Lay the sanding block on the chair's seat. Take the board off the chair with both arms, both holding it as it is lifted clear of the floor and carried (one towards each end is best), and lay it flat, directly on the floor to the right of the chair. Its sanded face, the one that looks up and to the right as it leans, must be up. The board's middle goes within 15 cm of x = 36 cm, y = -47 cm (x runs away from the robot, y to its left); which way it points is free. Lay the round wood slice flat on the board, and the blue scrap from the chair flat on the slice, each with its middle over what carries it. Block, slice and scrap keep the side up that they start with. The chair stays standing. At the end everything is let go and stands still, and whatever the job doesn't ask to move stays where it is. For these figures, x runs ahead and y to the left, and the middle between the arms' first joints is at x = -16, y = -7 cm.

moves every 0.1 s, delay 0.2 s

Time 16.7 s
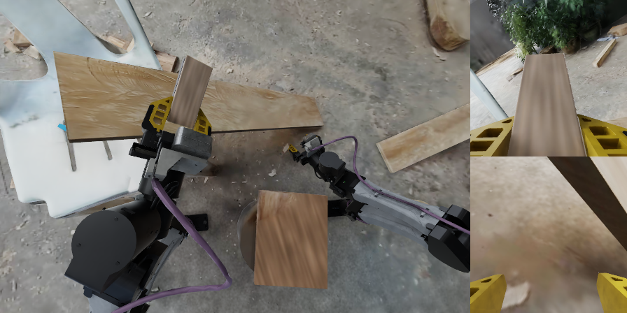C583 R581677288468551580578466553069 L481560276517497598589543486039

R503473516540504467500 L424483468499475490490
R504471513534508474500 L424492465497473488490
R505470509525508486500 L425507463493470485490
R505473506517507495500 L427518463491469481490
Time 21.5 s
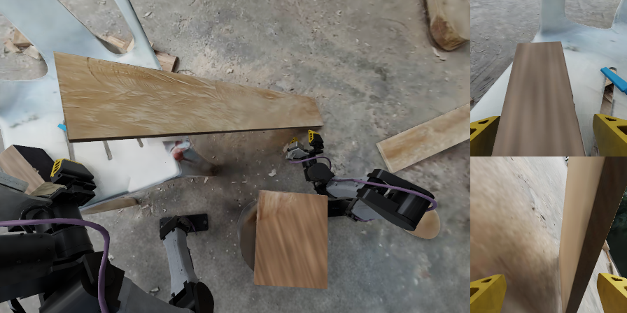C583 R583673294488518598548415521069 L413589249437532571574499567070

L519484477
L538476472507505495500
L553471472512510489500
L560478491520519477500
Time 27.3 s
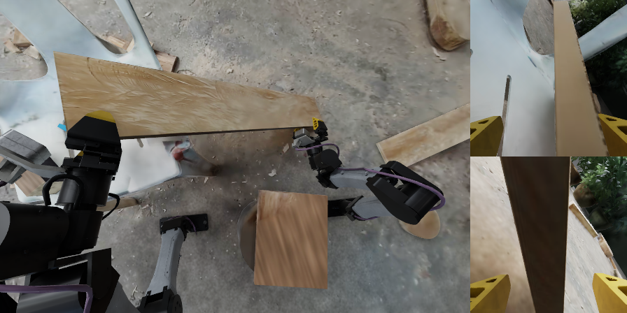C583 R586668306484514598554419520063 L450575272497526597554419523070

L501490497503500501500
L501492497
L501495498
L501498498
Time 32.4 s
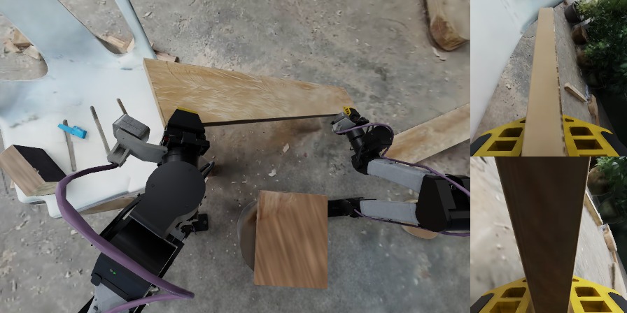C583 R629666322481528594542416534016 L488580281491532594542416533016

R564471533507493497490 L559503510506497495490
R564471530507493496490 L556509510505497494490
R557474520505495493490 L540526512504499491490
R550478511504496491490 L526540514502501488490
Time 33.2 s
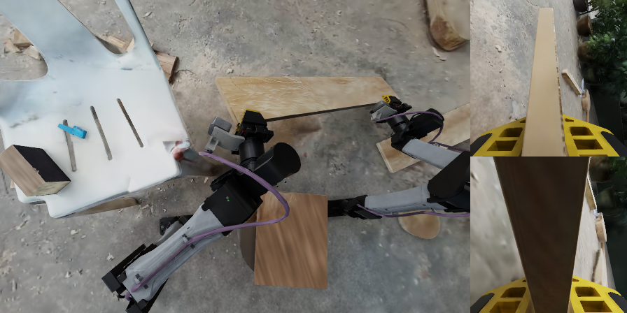C583 R671669332485536592523411539016 L516610290495538592524411538016

R527473503504499490490 L510551520503504487490
R527472503505499490490 L513549522504505487490
R528472503505500490490 L517550525504505487490
R527472503505500489490 L519552525505505487490
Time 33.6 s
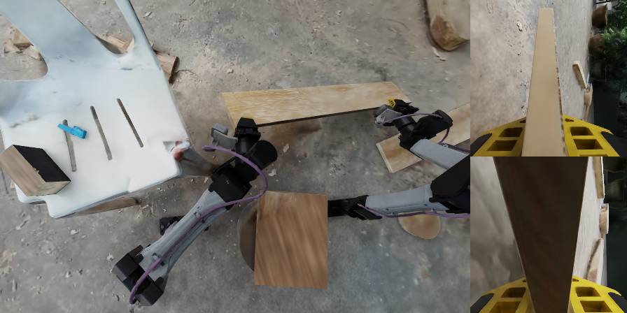C583 R680672330492543590511411544016 L518635294504543590511410543016

R525473504506499490490 L520552525505505487490
R522475506506499490490 L520552524506504488490
R516482507507498493490 L518546522507503490490
R511487509507498495490 L515540520508503492490
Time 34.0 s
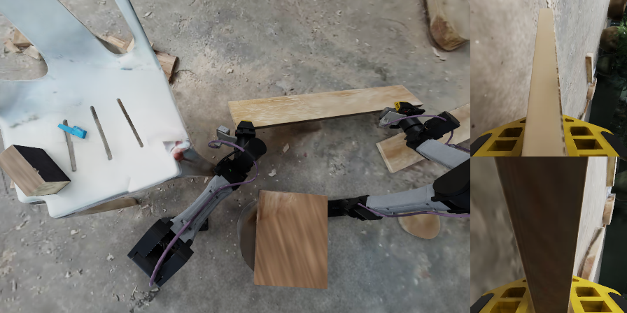C583 R690674328502548588499412548016 L522660299513547587500412548016

R504491509508497498490 L510524515509502495490
R500496509509497501490 L507514512509502498490
R498499508508497503490 L505504510509501500490
R497502507507497503490 L504504509507501501490
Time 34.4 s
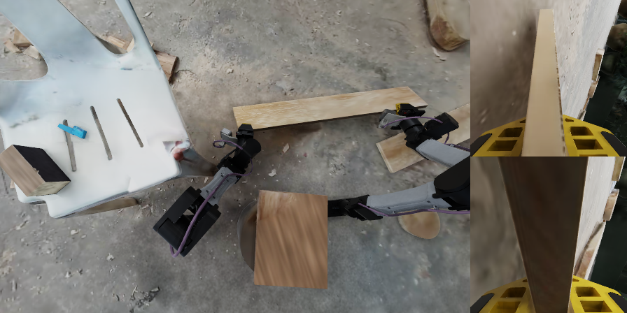C583 R693677328505548588493412548016 L525676302518545587493412547016

R496500505506497503490 L503502507505501501490
R495499504504498503490 L503501506504501501490
R495498503503498502490 L502500505503501501490
R495497502503498502490 L502500504
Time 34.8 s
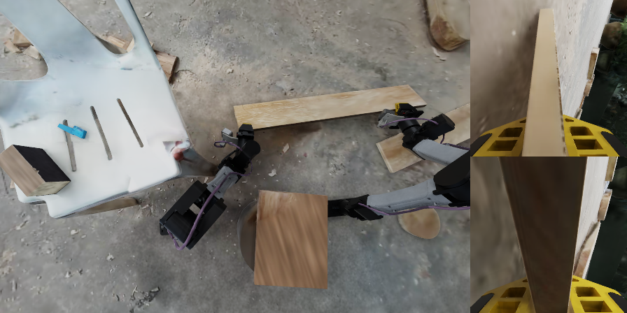C583 R694678330505544590493410544016 L525677303518542589494410543016

R496498501502498502490 L502500504
R496497501502498502490 L502500504
R495497502502498502490 L502500504
R496497501502498502490 L502499503
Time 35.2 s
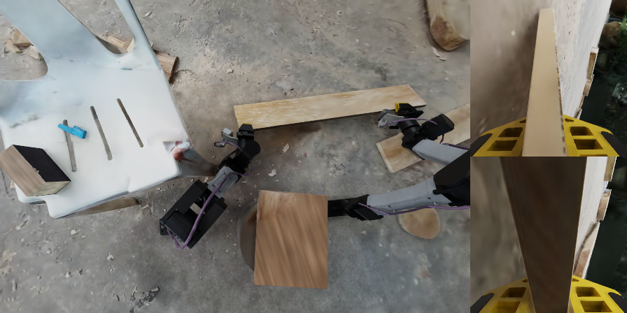C583 R694678330505543590493410544016 L525677303517541589494410543016

R496497501 L502499503
R496497500 L501499503
R496497500 L501499503
R496497500501499502540 L502499502501501500540
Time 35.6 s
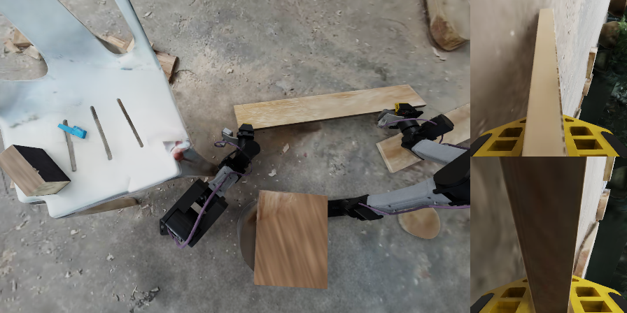C583 R694678330504543590494410543016 L525677303518541590494410542016

R496497500501499502540 L501499502501501500540
R498497500501499500527 L501498502500500498527
R499494502 L501492503501499496500
R500493503502499497500 L501491503501498495500
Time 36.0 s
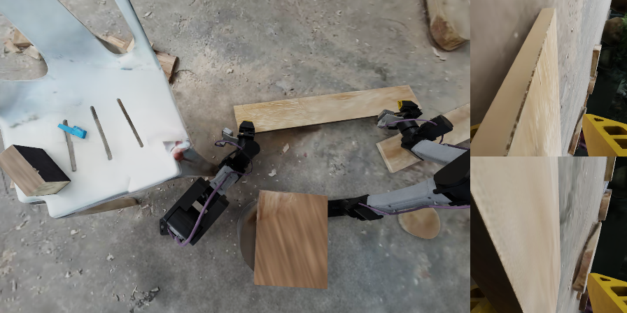C583 R693679329503544590498410544055 L526680303518542589500410543055

R500493503502499497500 L501491503501498495500
R503496504497503499500 L503494503497500500500
R505500504493508502500 L507498503493502505500
R508503504488512504500 L509501503489505510500
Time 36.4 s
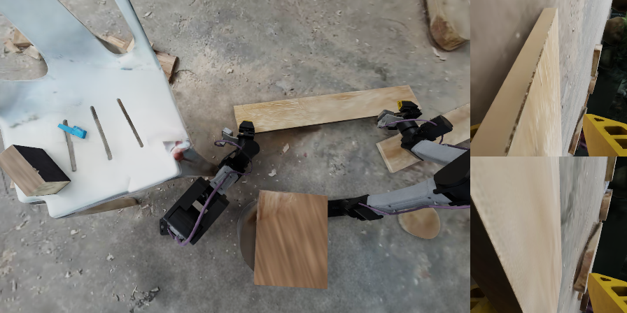C583 R693680329503544590498410544055 L526680303518542589498410543055

R510504505486516505500 L511501503488506512500
R509509498483513503500 L509505496486506509500
R508514490481510501500 L507510489485505506500
R507511484484507500500 L505506484488503503500
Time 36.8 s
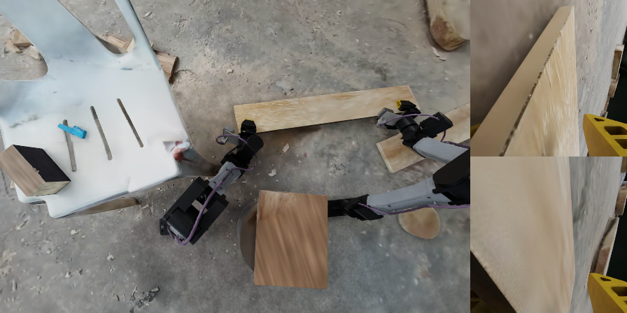C583 R694683330506554584507416553055 L527683304515556581509417555055

R505506480487506498500 L502502481492502502500
R505501477490505497500 L500498478494501501500
R505500474491505496500 L497497475495501502500
R505498468493504496500 L495495469497500501500
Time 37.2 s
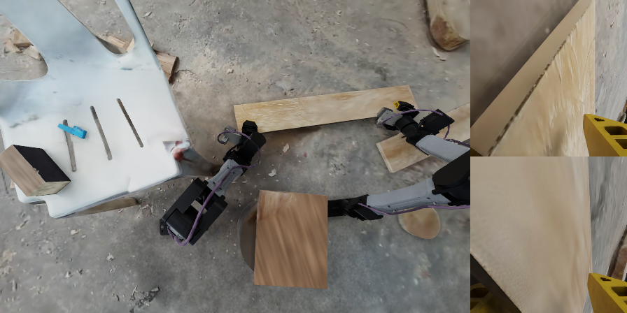C583 R693685327507562578511421561055 L527685301515563576512423562055

R502495464495503497500 L494495464
R504480469496503497500 L494478468
R506465477497502496500 L494460477
R514464469492511505500 L496438489503499503500
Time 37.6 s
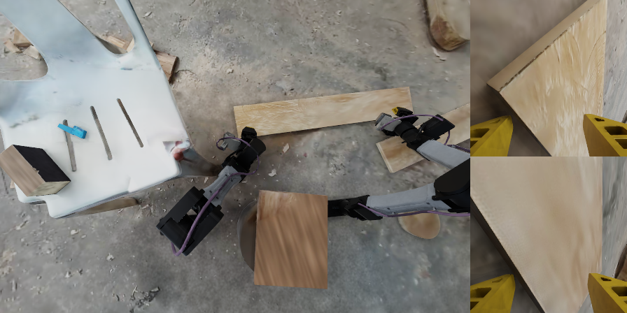C583 R692682319507563577511422562055 L527683292517565574513424564055

R521473456486519515500 L498426495505500505500
R532495444482532527500 L503418506509501508500
R535515436479540536500 L504416512512502511500
R532531430477545542500 L498420512512502515500
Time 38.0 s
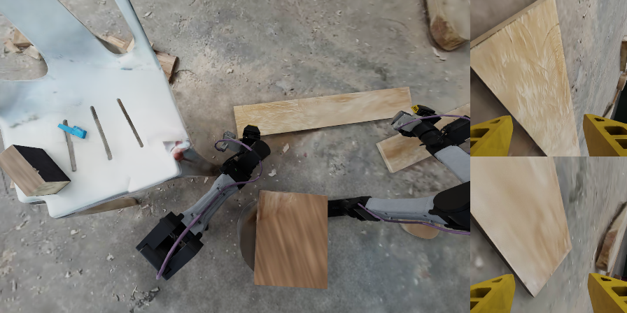C583 R698664313512561578522422558055 L528658293519558580510418557055

R530535427477549544500 L493421510512501517500
R528534425477551544500 L485419506512500519500
R526534423478553544500 L478415504513500519500
R522533421478554543500 L468415500512499521500
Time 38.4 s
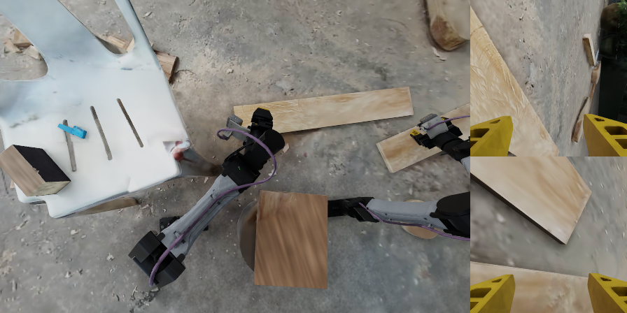C583 R710665298516574566570444545055 L530630300517545588517411543055

R519531419479555542500 L461416497511498522500
R515528418480556540500 L450421495509495524500
R512525417481556539500 L444426492508494526500
R509523416481557538500 L435436487504493529500
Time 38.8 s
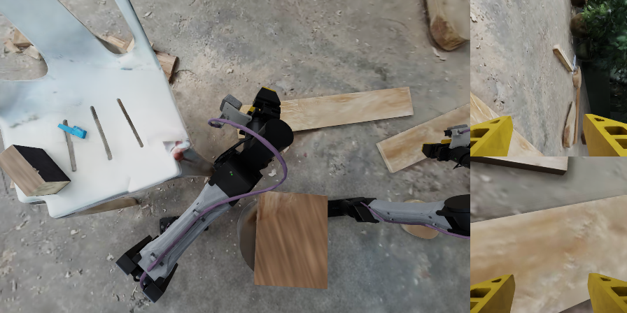C583 R722667280517584551598478504055 L522600302511532594528408528055

R508520416482557536500 L428443483501491531500
R505519414482558535500 L420454479497489534500
R502517413483558535500 L415464476493487535500
R499516411483558533500 L410480473487485537500
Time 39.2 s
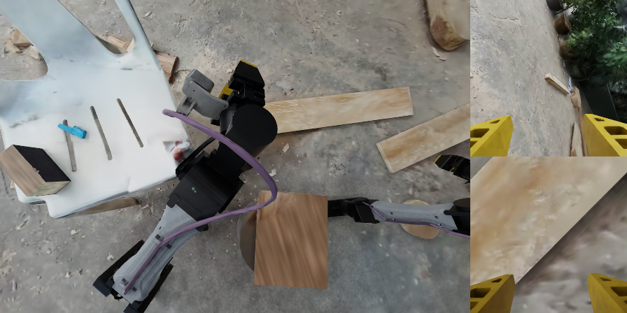C583 R731667259515591538587506452055 L502576300495524597545414524055

R497514411484559532500 L408492471482483537500
R493513410484559531500 L408508467476482536500
R492511409485559530500 L408518464471480535500
R489511406485559528500 L411528459466479532500
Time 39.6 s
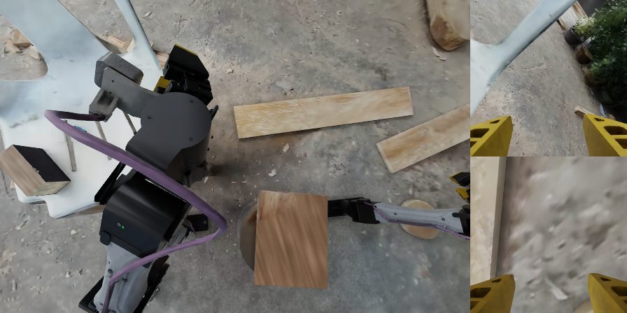C583 R739666237512596526543519412055 L472567294469527591562433541055

R486511405486560527500 L413532456464478529500
R481511409486556525500 L421534453462478524500
R479510415487553523500 L428535451463479520500
R475510430488543521500 L445530455467482515500
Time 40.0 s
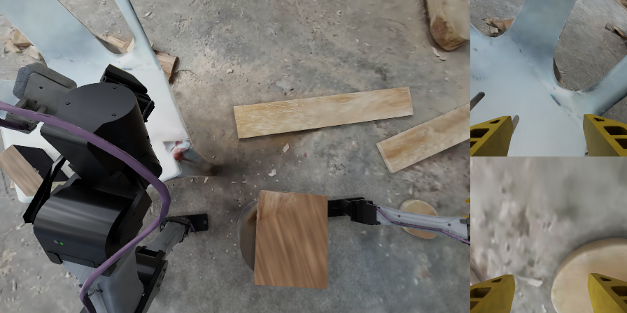C583 R745665210511598516482518403055 L443574284440539570561466572055

R474510441489535520500 L457527461471485512500
R473512461491522518500 L476520473478491508500
R474513475492512517500 L488515484484495506500
R474514485493505516500 L496511491489498504500
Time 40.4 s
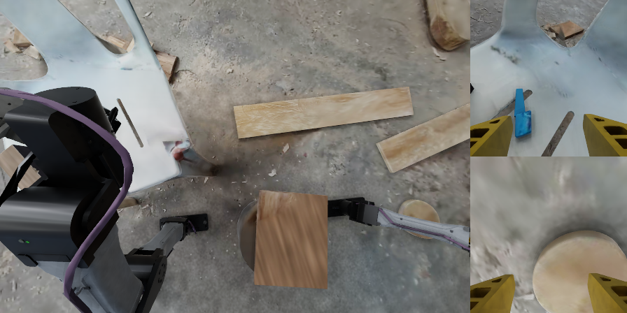C583 R745664193510599509444513418055 L428580273425546548549491586055

R476514488493502515500 L498509494492499503500
R477514488493500514500 L498508496492499503500
R478514488493499514500 L498508496493499503500
R479512489494499513500 L499506496494499502500
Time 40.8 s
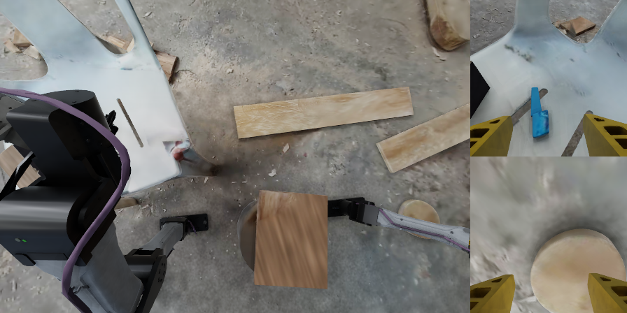C583 R744664192508599508440511421055 L427581271425548545549495587055

R482508490495499511500 L499505498496499502500
R487502492496499507500 L500502499
R493498495497499503500
R497498498
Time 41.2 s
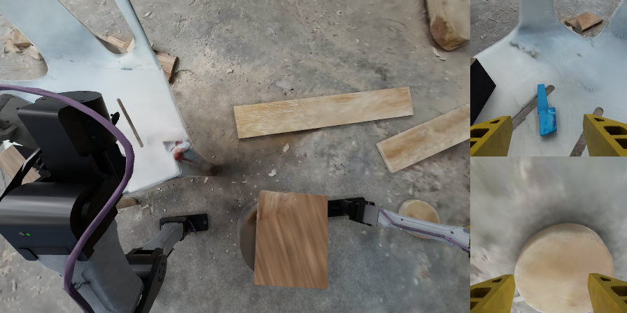C583 R740668190497600505439502421055 L426583270423548542548501588055

R500498499
R501498500
R501498500
R501498501
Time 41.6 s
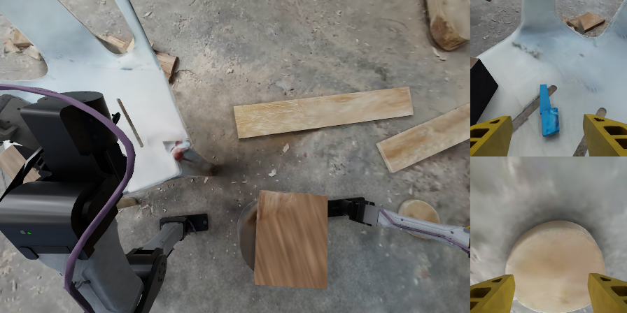C583 R739668190495600503440499420055 L426583270422548541547501588055

R501498501
R501498501
R501499501
R501498501
R501498501
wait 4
L498502501
L497505502
L496506503
L496504501
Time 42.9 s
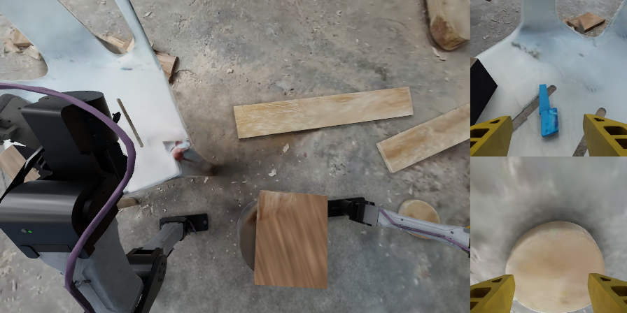C583 R739668190496600503440500420055 L426584271422548541547502588055

L494500499503502499500
L495500498503502499500
L495500499504502499500
L497500501503503499500
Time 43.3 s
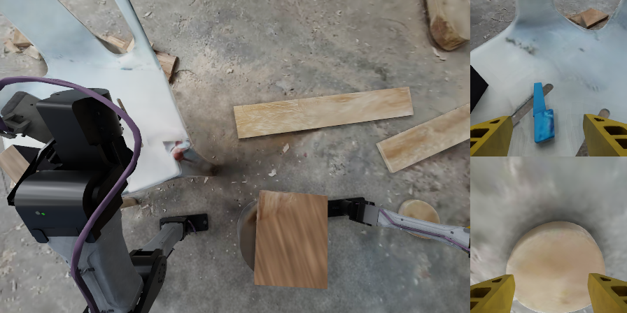C583 R739667190496600503440500420055 L424587272422549539547504588055

L496501502503503499500
L496501502503503498500
L496501501503502498500
L497500501503502499500
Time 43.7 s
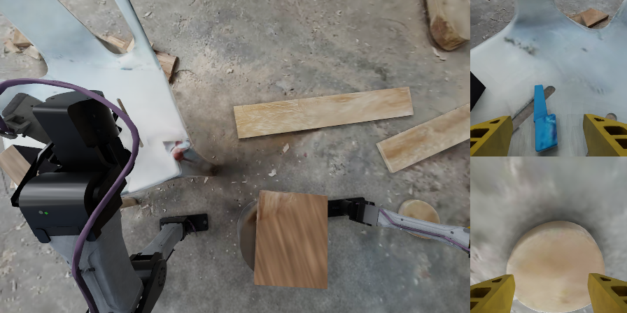C583 R739667190496600503440500420055 L423589273422549540548504588055

L499502500503502499500
L500503498503502499500
L500501498504502499500
L500501497504502499500
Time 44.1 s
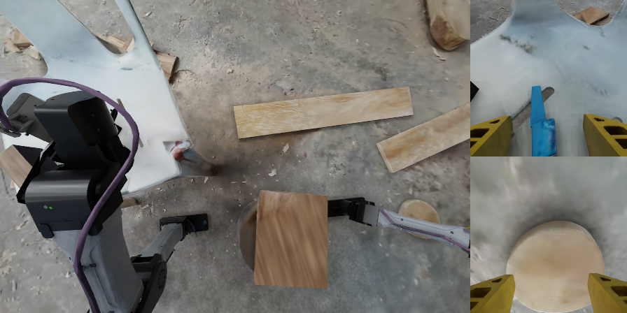C583 R739667190496600503440500420055 L422592273422549540548504588055

L500503498503502499500
L500504498
L500507498
L501509498
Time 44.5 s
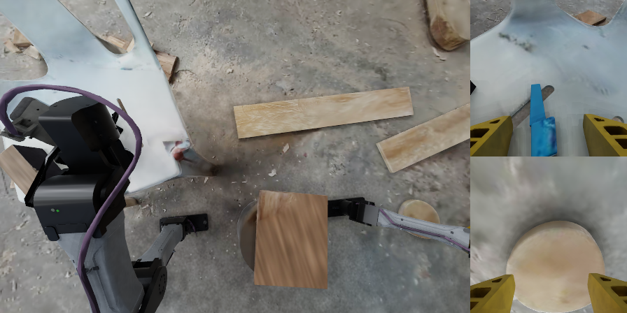C583 R739667190496600503440500420055 L422592273422547542548500588055

L501510498498502498500
L500500500500500500500
hold
hold
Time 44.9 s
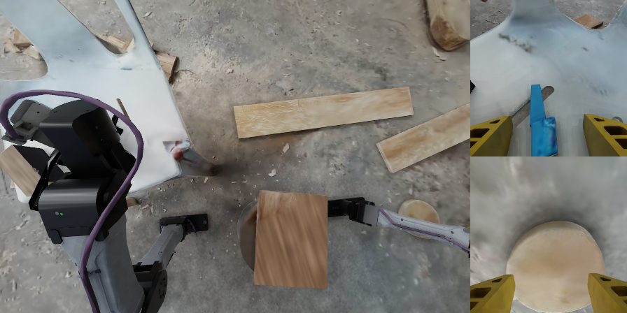C583 R739667190496600503440500420055 L422592273422545544548498588055

hold
hold
R504512493501501502500 L501500500500501499460
R508524486503501504500 L501500500500501499460
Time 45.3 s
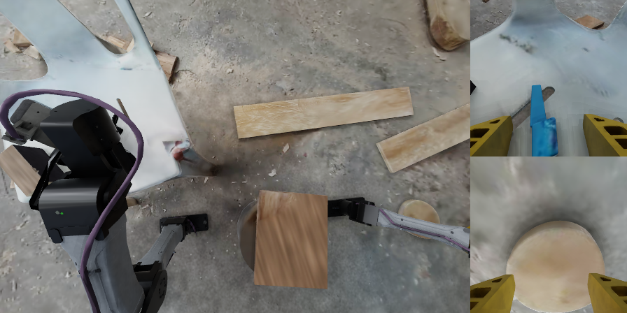C583 R739667190496600503440500420055 L422592273422545543548499588055

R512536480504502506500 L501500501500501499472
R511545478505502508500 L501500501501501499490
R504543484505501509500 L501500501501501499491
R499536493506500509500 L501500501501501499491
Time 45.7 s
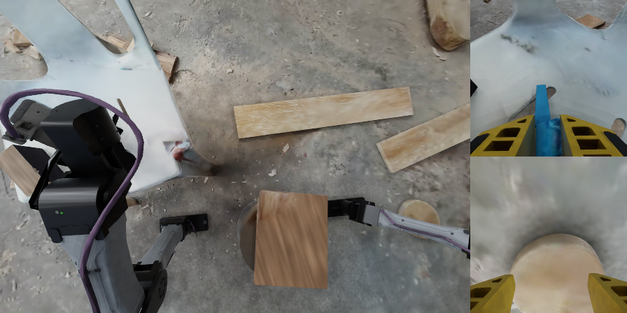C583 R743673185496600505438501422055 L422592273422545543548500588019

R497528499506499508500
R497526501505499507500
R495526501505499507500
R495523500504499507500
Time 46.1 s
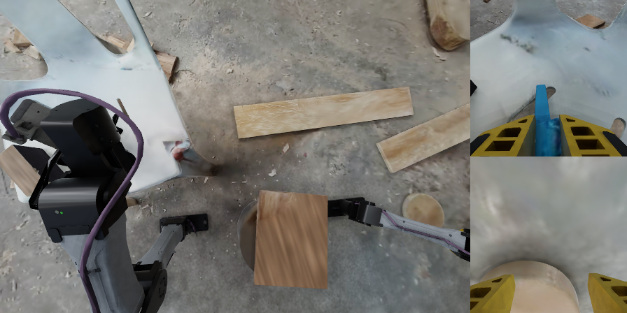C583 R744681183491599508438501422055 L422592273422545543548500588018

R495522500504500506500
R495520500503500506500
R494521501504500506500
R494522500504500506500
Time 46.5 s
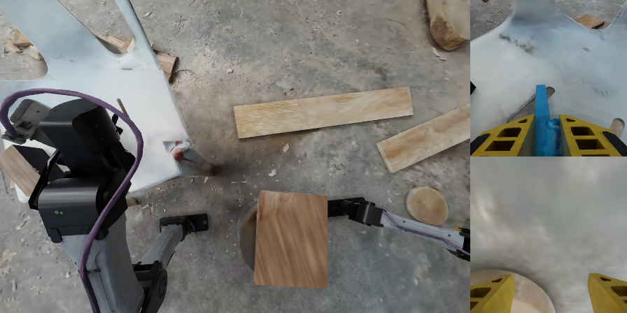C583 R744684183488599510438501422055 L422592273422545543548499588018

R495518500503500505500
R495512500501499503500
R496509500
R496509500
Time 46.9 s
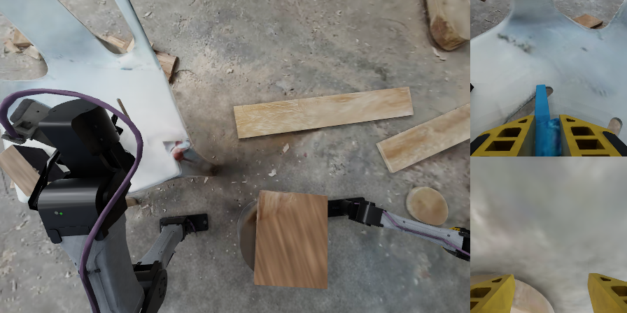C583 R743686183487598512437501422055 L422592274423545544549498587018

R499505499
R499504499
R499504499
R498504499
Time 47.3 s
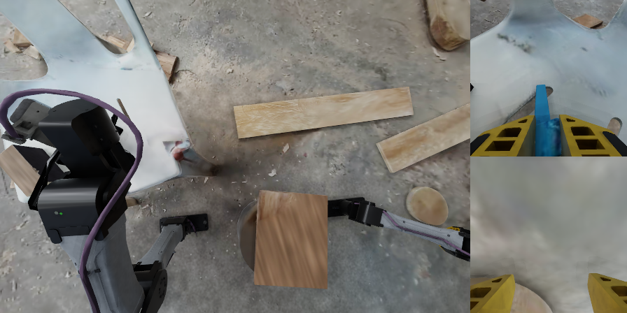C583 R743688183486598512437501422055 L422592274423545544549498587018

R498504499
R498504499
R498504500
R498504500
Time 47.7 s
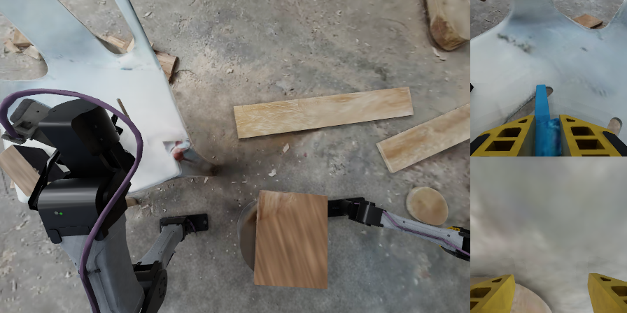C583 R743688183486598512438501421055 L422592274423545544549498587018

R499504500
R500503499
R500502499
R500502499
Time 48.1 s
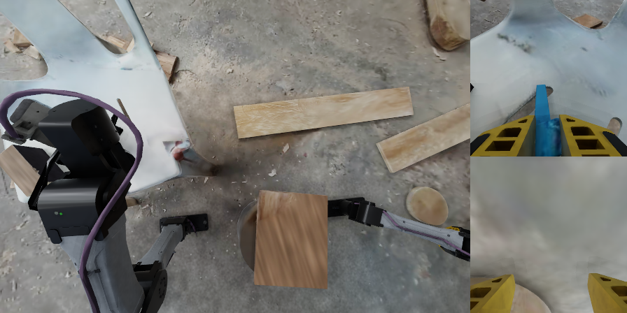C583 R742688183485598512438501421055 L422592273423545544549498587018

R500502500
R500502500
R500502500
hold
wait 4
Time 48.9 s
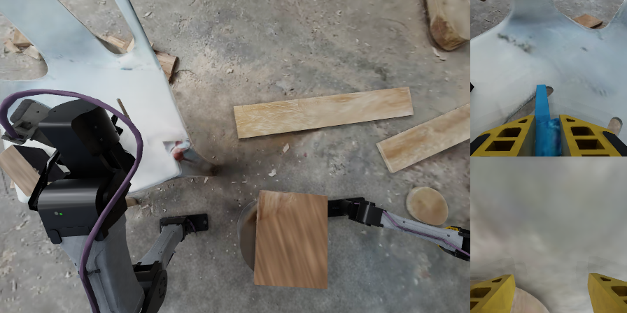C583 R742689183484598513438500421055 L422592273423545544549498587018

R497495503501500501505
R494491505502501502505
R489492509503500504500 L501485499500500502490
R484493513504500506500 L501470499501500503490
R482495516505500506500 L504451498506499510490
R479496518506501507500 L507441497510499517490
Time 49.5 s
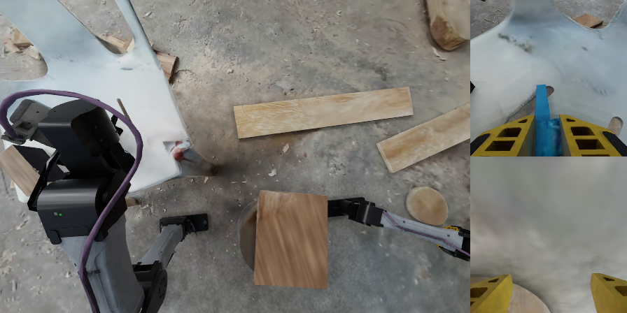C583 R741688184482597514438500421059 L422590273423546544549499587018

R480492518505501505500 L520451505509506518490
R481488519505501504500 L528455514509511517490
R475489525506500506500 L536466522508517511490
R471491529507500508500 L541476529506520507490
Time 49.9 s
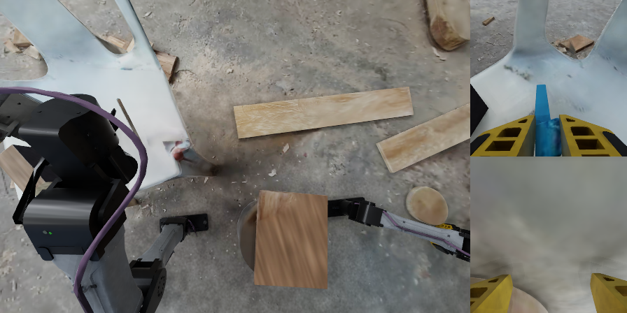C583 R736691186478596518437500423059 L428577275421531552555500583018

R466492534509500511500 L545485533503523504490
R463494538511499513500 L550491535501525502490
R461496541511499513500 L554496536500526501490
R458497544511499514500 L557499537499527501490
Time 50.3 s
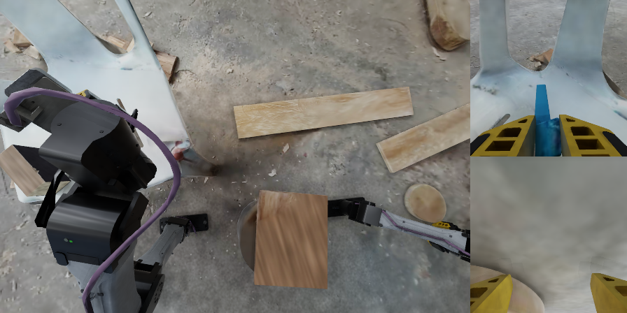C583 R730689190475594522435501424059 L441572282432525569572502570018

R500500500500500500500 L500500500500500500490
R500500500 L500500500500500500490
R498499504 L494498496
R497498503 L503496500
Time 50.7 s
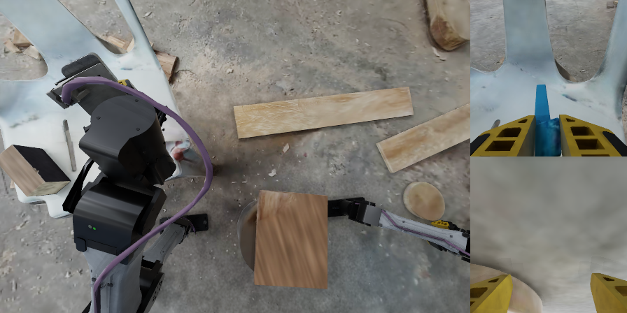C583 R730690190476594524434502425059 L449575287441528576580506560018

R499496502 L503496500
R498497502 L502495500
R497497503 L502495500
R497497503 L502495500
